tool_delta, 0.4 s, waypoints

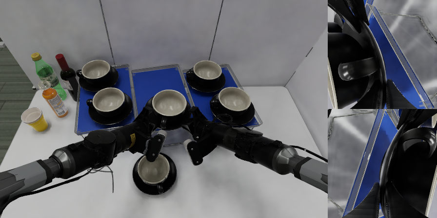R 61 538 358, -60 52 60, -37 -85 37, 6. L -33 537 354, 48 58 66, -35 81 -47, 6. Camera 732, 0 79 61, 100 0 0

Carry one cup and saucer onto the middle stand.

R474512543501493505494 L462488536504505502494
